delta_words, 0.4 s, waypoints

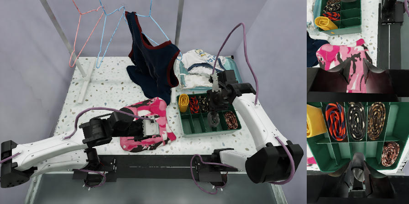R 299 699 348, -1 94 34, 100 -3 9, 28. L 0 651 218, 85 50 17, 9 17 -98, 30. Camera 854, 0 87 48, 100 0 0

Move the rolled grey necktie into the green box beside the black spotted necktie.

R left 1 down 40 away 3 tipnear 5 ccw 1 tipleft 1 close 7 L right 0 close 1
